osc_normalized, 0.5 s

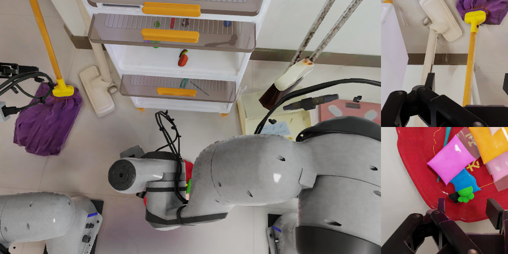R 153 115 65, 14 -6 -99, -94 30 -15, 59. L 349 440 404, 50 2 -86, 0 100 2, 89. Camera 30 -22 969, 33 2 -94, 7 -100 0

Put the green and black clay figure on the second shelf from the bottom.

[0.021, -0.006, -0.116, 0.000, 0.000, 0.000, -0.21, 0.000, 0.000, 0.000, 0.000, 0.000, 0.000, -1.00]
